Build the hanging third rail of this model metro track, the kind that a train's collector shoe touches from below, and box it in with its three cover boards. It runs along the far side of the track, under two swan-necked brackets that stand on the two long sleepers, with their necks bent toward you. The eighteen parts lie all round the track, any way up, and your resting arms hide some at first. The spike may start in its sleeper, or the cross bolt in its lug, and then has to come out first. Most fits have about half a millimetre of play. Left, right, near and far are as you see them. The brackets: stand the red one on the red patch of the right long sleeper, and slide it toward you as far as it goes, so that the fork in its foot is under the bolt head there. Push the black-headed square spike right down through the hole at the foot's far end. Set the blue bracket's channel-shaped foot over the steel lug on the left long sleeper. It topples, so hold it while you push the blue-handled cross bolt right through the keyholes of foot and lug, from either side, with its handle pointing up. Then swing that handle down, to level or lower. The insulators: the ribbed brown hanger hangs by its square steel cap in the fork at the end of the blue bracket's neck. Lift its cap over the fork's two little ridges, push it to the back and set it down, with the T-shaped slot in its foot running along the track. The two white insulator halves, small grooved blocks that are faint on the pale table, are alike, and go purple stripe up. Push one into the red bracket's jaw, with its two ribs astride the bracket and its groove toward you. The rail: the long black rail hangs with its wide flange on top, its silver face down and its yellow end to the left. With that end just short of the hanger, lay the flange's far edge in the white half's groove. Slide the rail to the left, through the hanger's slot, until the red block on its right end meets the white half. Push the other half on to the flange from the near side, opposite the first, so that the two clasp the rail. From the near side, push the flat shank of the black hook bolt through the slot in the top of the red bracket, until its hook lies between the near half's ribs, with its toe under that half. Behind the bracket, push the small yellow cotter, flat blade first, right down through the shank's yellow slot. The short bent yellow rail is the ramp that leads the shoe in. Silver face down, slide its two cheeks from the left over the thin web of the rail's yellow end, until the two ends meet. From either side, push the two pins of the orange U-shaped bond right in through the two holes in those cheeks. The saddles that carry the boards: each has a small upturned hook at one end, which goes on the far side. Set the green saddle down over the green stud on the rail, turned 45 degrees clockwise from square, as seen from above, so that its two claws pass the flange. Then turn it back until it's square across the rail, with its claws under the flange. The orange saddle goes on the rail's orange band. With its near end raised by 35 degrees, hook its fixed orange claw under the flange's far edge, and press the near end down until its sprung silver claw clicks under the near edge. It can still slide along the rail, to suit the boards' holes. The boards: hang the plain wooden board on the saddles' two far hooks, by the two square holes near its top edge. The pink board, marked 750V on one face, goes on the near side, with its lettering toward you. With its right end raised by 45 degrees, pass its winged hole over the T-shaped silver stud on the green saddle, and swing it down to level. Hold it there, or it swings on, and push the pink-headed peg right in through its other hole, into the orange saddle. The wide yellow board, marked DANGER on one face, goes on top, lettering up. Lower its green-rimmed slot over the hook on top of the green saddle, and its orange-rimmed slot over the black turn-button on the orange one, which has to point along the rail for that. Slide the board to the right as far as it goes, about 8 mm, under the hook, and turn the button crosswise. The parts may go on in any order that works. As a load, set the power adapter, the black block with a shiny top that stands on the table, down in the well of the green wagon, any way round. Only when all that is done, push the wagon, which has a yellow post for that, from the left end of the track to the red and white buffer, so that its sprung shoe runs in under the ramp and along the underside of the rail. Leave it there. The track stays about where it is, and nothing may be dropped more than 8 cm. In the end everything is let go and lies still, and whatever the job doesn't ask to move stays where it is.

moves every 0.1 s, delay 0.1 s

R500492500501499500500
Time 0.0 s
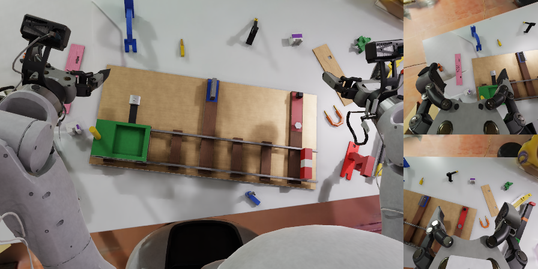C574 R602664337485555582598501517121e616661213 L453660331518559579597502477121e471657216

R500484499502498499500
R505481494506495498500
R508483489508492498500
R514496480509490498487
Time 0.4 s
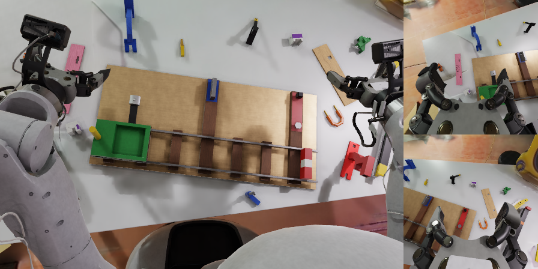C574 R602657336480550584597498524121e619660211 L453660331518559579597502477121e471657216

R517504475510488498487
R520513471501487496482
R520514471494487495489
R524513468488485491484
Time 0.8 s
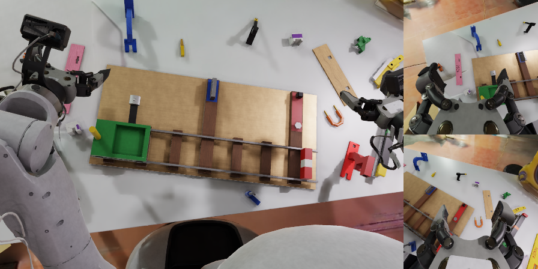C574 R606658326465544582590494542102e628655199 L453660331518559579597502477121e471657216

R527517462483483487489
R531516460482483484484
R531516458481483483489
R531516457482482482485
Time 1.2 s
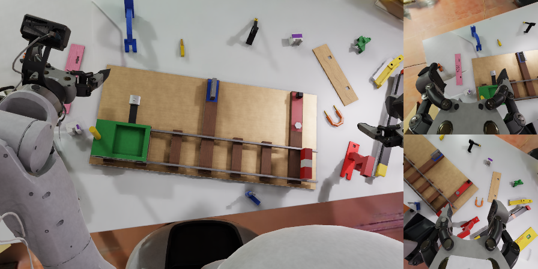C574 R615665309456569558575494565083e645645197 L453660331518559579597502477121e471657216

R531516457483482482489e551446499
R529518459485482482492e546444499
R528520458485480481500
R519521467488484484500
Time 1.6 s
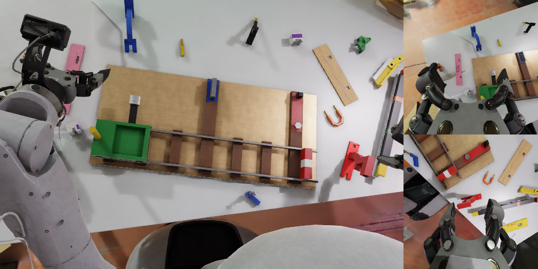C574 R626674288465591523550497587068e664626197 L453660331518559579597502477121e471657216

R512521478491487488500
R503523488494491493500e516473513
R499523496496495495500e516472516
R499519496497497497500
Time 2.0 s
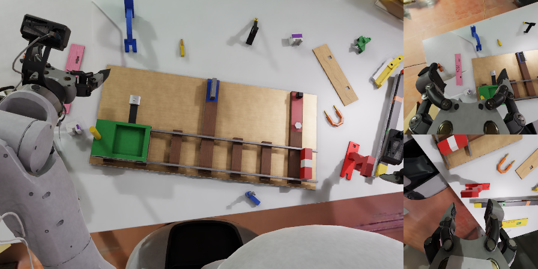C574 R629681283473596513539499592068e669618200 L453660331518559579597502477121e471657216

R498513498
R499506500e504491505
Re504490504
R502501499
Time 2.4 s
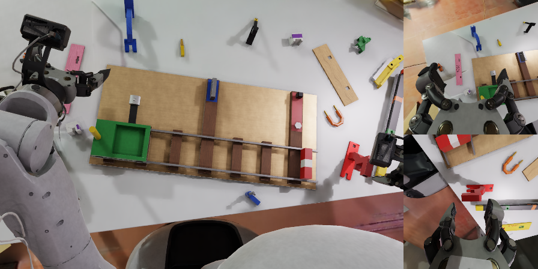C574 R628685283474596511538500593068e671614203 L453660331518559579597502477121e471657216

hold
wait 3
R499509501
R498518503500499500500
R496520501
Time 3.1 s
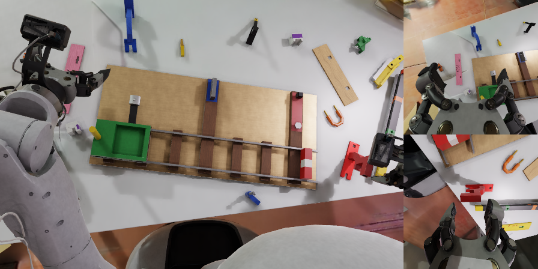C574 R628688283475596511538499593068e672613204 L453660331518559579597502477121e471657216

R496517501
R496514501e504491511
R497512501e505490511
R499508499
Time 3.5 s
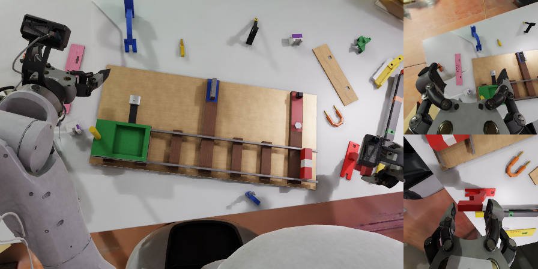C574 R626695284474596511537500593068e673612208 L453660331518559579597502477121e471657216

R499505499
R499502500500500500460
R500501500500500500460
R500500500500500500460
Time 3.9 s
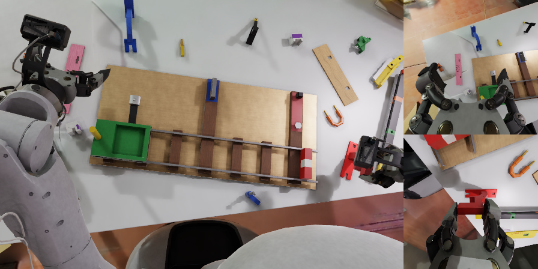C574 R626696284475596510537500593056e674611209 L453660331518559579597502477121e471657216

R500500500500500500460
R500500500500500500460
R500497500
R500494500
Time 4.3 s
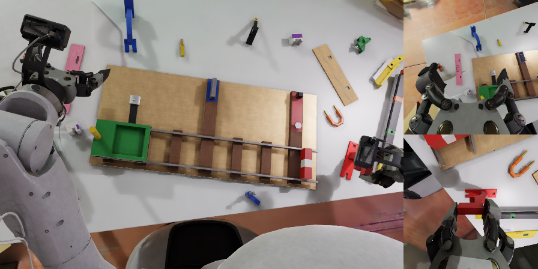C574 R626696284475596510537500593056e674611209 L453660331518559579597502477121e471657216

R499488500
R499484500
R499479501
R499477501
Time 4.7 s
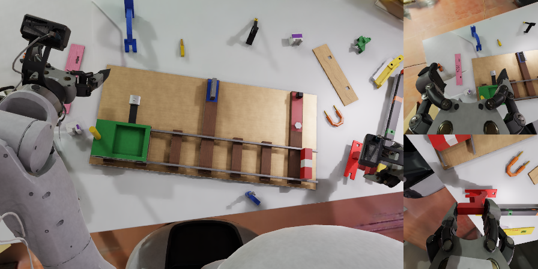C574 R626691284475596510537500593057e674610208 L453660331518559579597502477121e471657216

R499485501
R499495500
hold
hold
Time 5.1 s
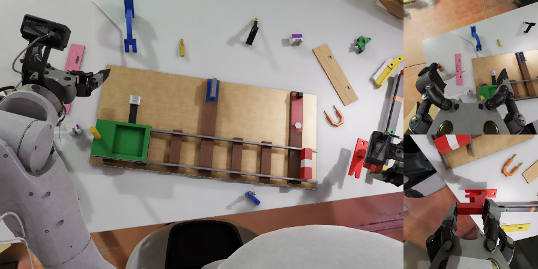C574 R626687284475596510537500593057e673611206 L453660331518559579597502477121e471657216

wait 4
R499492500500501501490
R499484501501501502490
R494481505503504507490
R488482507504508512490
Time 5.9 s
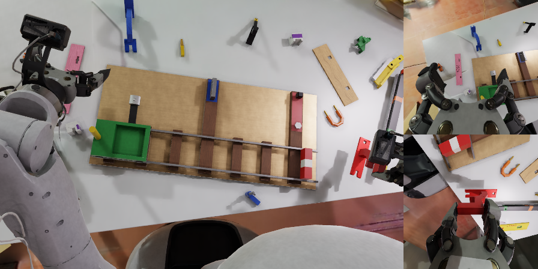C574 R625682284472595512538500592057e673612205 L453660331518559579597502477121e471657216

R477489512506511517490
R468495518507513521490e491514487
R463500519507512524490e489518489
R463503519508511525490
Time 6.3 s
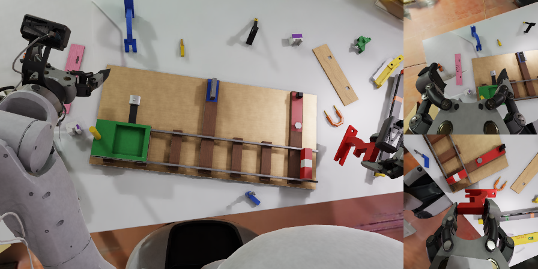C574 R614677291451583527552503585057e669618199 L453660331518559579597502477121e471657216

R467503516506508523490
R473502513504504519490
R479502512502496511490
R481503510501490505490
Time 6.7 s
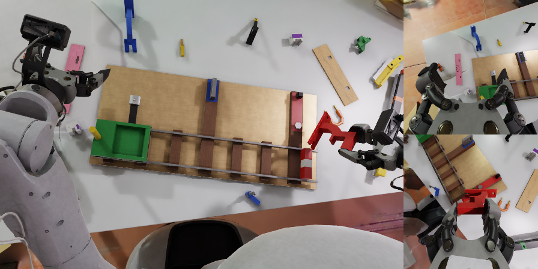C574 R601678297430562536554514583057e665626201 L453660331518559579597502477121e471657216

R477502514499485496490e517488552
R472502516498482489490e514489566
R469502520499479480490
R463500525500479476490
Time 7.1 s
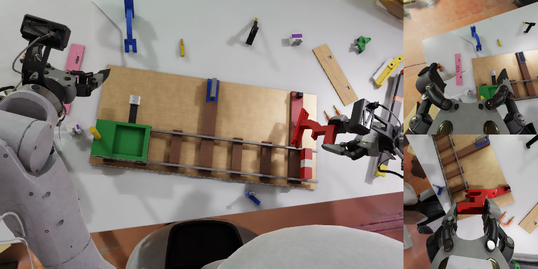C574 R592681301431570518538512592057e666626218 L453660331518559579597502477121e471657216

R455496529502481476490
R451495529503483477490
R461502521503487481490e461505561
R470509515503490484490e471496546
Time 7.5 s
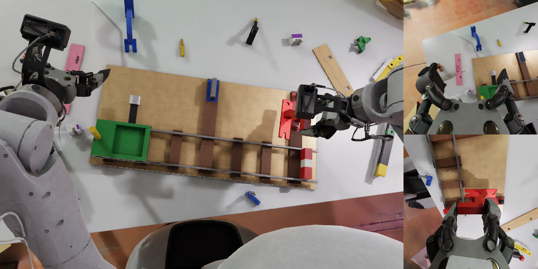C574 R575684310461592503515503599057e652636247 L453660331518559579597502477121e471657216

R488517509502494488490
R492519504501497494490
R498517501500499497490
R498512499e505488508
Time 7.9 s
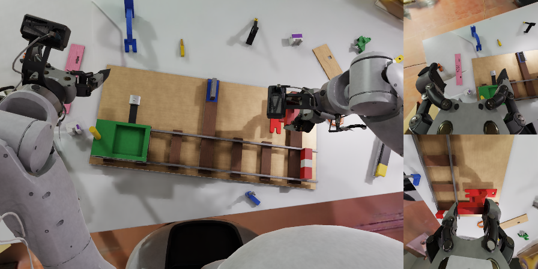C574 R572690313472596503510500600057e646636256 L453660331518559579597502477121e471657216

R500507499e508487507
R506503502
R503501502
R502501501
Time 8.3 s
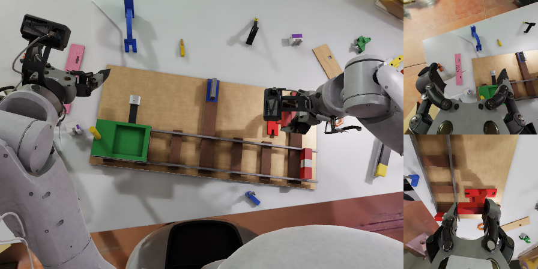C574 R572692312472596502509500600057e647633257 L453660331518559579597502477121e471657216

hold
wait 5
R500502500
R500504499501500499490
R500505499
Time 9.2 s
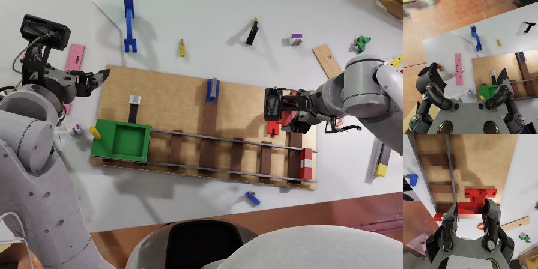C574 R572693313473596503509499600057e647633258 L453660331518559579597502477121e471657216

R498504498e506488506
R499502499e506487507
R504500501
R501500500500500500514
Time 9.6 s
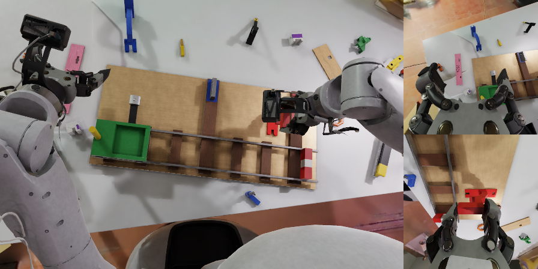C574 R572694313473596504509499600057e649630259 L453660331518559579597502477121e471657216

R499500499500500500512
R500500499500500500510
hold
hold
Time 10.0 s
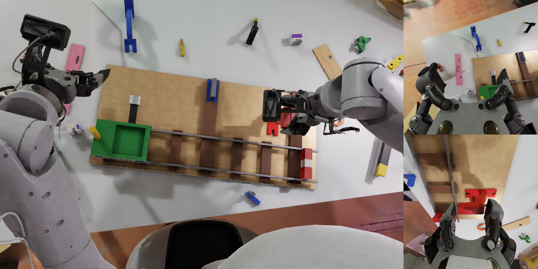C574 R572694313473596504509499600067e649630259 L453660331518559579597502477121e471657216

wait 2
R501498499
R501495500
R503489500
R504483501e509482506
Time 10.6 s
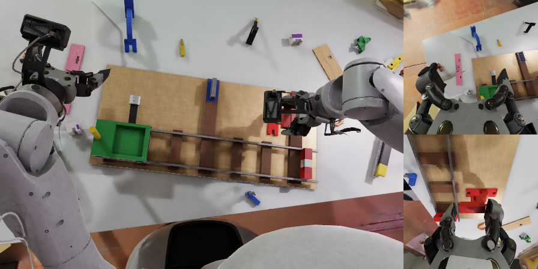C574 R573692312473596503509500600068e650628259 L453660331518559579597502477121e471657216

R506477502e512477507
R509474503
R506484503
R502494503
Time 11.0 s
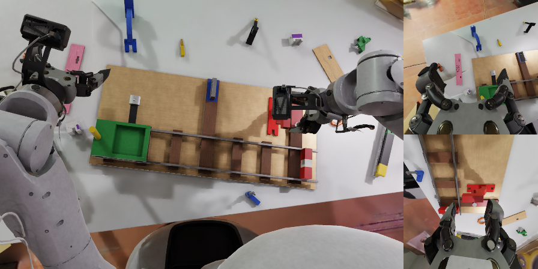C574 R575684312473596503509499600068e653623260 L453660331518559579597502477121e471657216

hold
hold
R502492501500502500500
R504485501500504500500
R506482504501511500500
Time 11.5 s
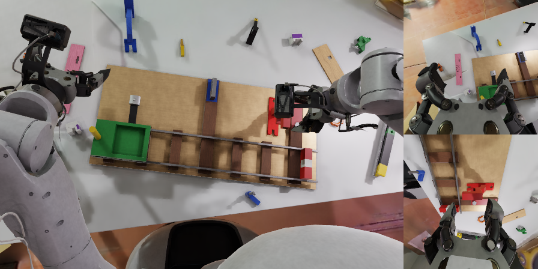C574 R575683312473596503511500599068e654622260 L453660331518559579597502477121e471657216

R507483505501518500500e510482500
R509492509500522500489e510483500
R514500515501524499489
R514507518500528500486
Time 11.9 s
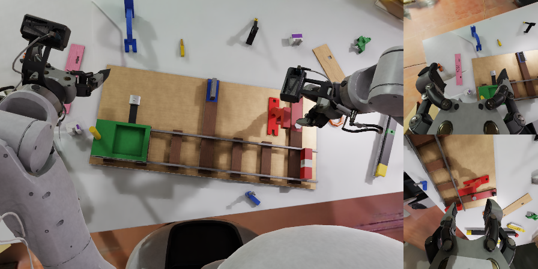C574 R579678315475596511538499592061e657618260 L453660331518559579597502477121e471657216

R513511519500531500491
R513512520500532500487
R510512519500531501491e496501504
R510512519500531501488e495501506
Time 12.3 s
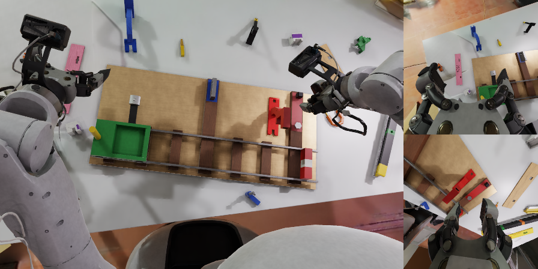C574 R585682323483596521576499565045e656619260 L453660331518559579597502477121e471657216

R512513519500531500491
R509514519500531500491
R508516517500531500495
R504517514500527501500
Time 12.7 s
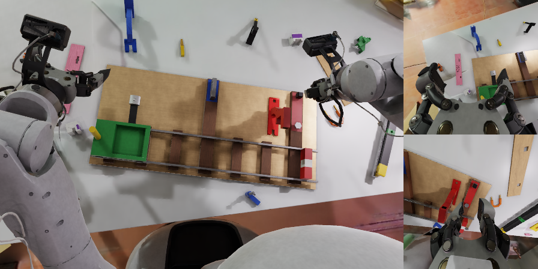C574 R591688331495596526598499522032e653621262 L453660331518559579597502477121e471657216

R501518510500523501500
R499519507500515500500
R497519505500508500500
R498514504500504500500
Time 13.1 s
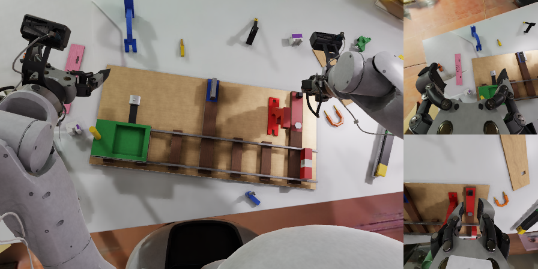C574 R593695335503596527600499493031e648626263 L453660331518559579597502477121e471657216

R498510503
R499505503
R499502501
hold
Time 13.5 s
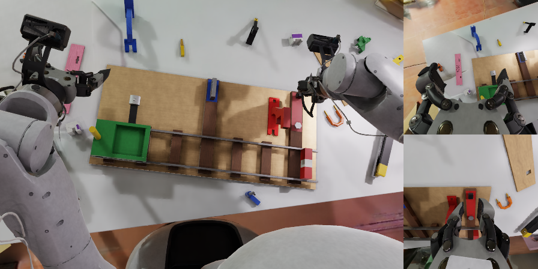C574 R593698336503596527600499491031e646628263 L453660331518559579597502477121e471657216

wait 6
R501507503
R501515505499501500500
R501518503
R499516502
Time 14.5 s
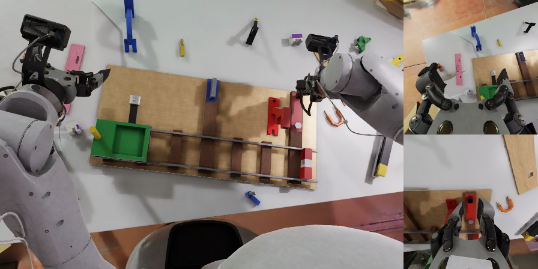C574 R593702337504596527600499490031e645629264 L453660331518559579597502477121e471657216

R499512502
R499510501
R499507501e494510495
R499505500e495510495
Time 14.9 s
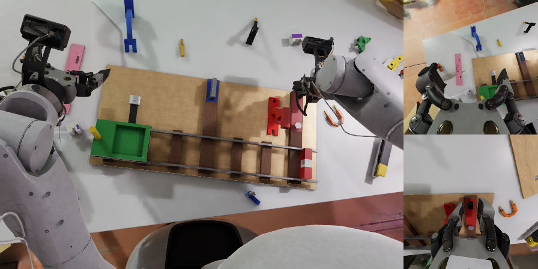C574 R594707339504596527600498490031e642632263 L453660331518559579597502477121e471657216

R498503498499500501470
R499501499500500501470
R500500499500500500483
R500500499500500500488
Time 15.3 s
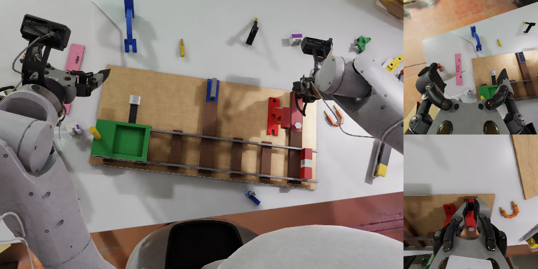C574 R593708339503596527599500490013e641634262 L453660331518559579597502477121e471657216

R500500499500500500488
R500500499500500500488
R500498500
R500497500
R500494500
R500491500
R500489500
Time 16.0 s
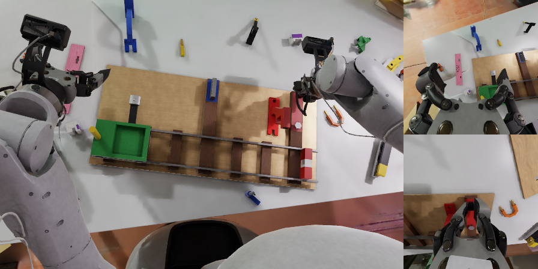C574 R593706339503596527599500490013e642633262 L453660331518559579597502477121e471657216

R500488500
R500486500
R501484501
R502483501
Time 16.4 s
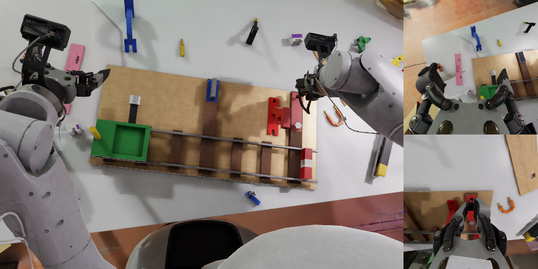C574 R593701338503596526600500490013e643631263 L453660331518559579597502477121e471657216

R502484501e502497501
R501491501e500500500
R500497501
hold
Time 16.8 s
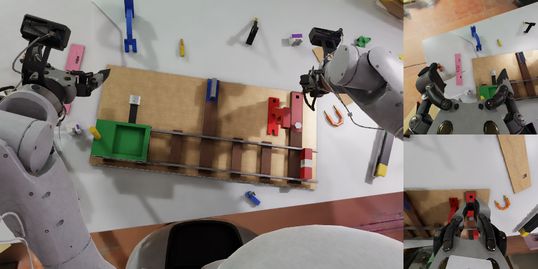C574 R593696338503596527600499490013e644630264 L453660331518559579597502477121e472657216

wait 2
R502492500 L505494499
R505485500 L510489499500502500500
R518474502506497500490 L525488498502508498500
R528468501510495500490 L536489497504513496500e489498491
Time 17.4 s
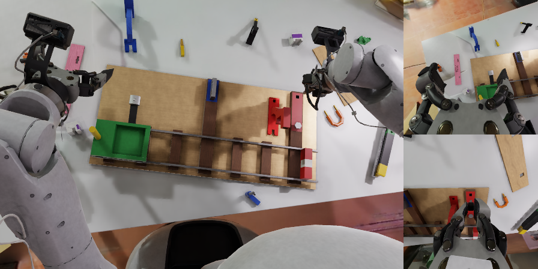C574 R594692338502596528600500492013e647628262 L456658330520558579597501474121e471656216

R544469498512495501490 L547492494503518495492e484497488
R554472497513495501490 L554495492503521496492
R539485497508498499490 L533498495502512498494
R516497497 L509500498500503499500e493498496
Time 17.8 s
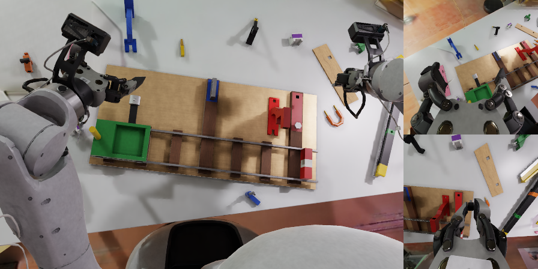C574 R612680337499590544600501499013e661623250 L476654328544552573587497450113e467656213

R501501498 Le493498497
hold
hold
hold
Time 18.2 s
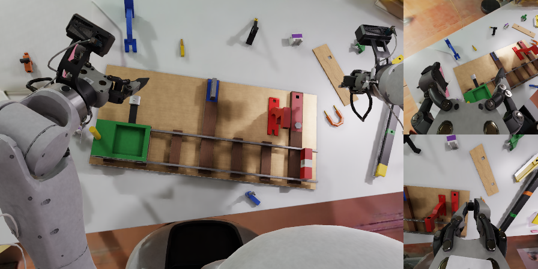C574 R612680337499590544600501500013e662623248 L476654328544552573587497450113e466655213

Re494513496
Re488526492
R496502498e483532491
R498502498e480533490
R500504497e477535489
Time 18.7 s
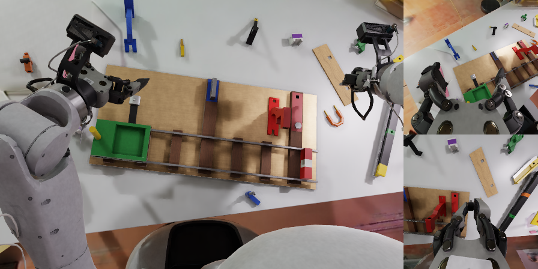C574 R611678338499589546600501501013e658631246 L476654328544552573587497450113e466655213

R502506495e474535488
R505505495498502500490
R507505495498502500490
R509503497
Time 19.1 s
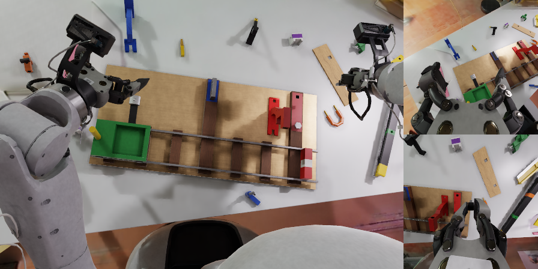C574 R610679338497589545600502501013e653637244 L476654328544552573587497450113e466655213

R506502499
R504501499
R502500499
hold
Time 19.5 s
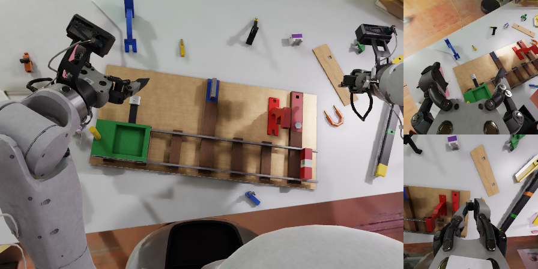C574 R611680337499590544600502500013e652639243 L476654328544552573587497450113e466655213

hold
hold
hold
R525499499506497500490 L525499497501510499492
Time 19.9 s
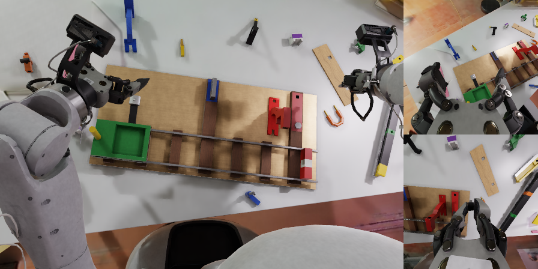C574 R612680337499590544600502500013e652639241 L476654328544552573587497450113e465655213

R550497497512494500490 L550498493502520498492
R563505493511496499490 L559499493502523499487e479494506
R557511492510497499490e528478455 L558500493502523500490e474492511
R542513492505498499490e519482470 L558504492501524502486
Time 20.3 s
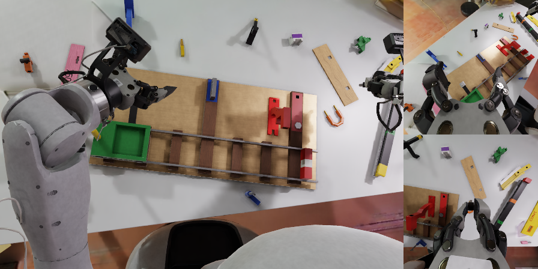C574 R628679337493581558600502509013e660636228 L496654325564549560570496429100e461654215

R532512493 L559505493501524503491
R519507497 L558507493500523505487e485490533
R514504499501501500490 L557509493500522507491e484487538
R507502499 L556514493499522510486
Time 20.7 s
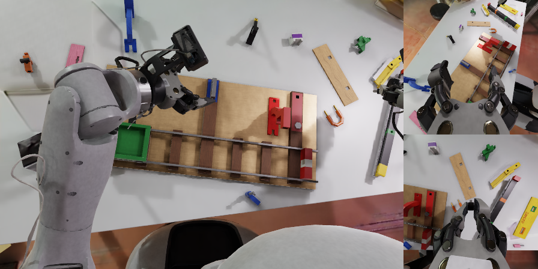C574 R638682335493580560600501510013e664631221 L520657321577552536542499409084e456651226

R504501499 L557516494499522511490
L556519494499521512491e509486550
L555521494499519514495e512482550
L550526495499517517500
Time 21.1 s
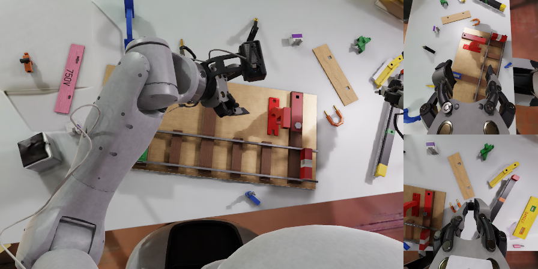C574 R640683334493579560600501509013e664631220 L543665317575566511513501401070e460646244

L551527495499516518500
L547526495499512518500
L542524496500510517500e534477537
L531519497501506511500e519479528
